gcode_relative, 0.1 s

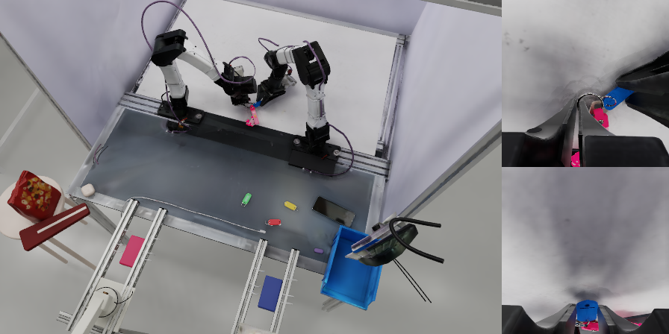R 159 -19 20, -27 19 -94, -62 -78 2, 21. L 123 43 28, 52 -8 -85, 35 -89 30, 2. Camera -797 -288 1351, 42 14 -89, 30 -95 -1

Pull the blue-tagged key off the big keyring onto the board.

T1 G91 G1 X0.1 Y-0.4 Z0.3 A0.1 B0.2 C0.1 S0.0
T2 G91 G1 X0.1 Y-0.8 Z0.8 A-0.5 B-0.4 C0.1 S0.0
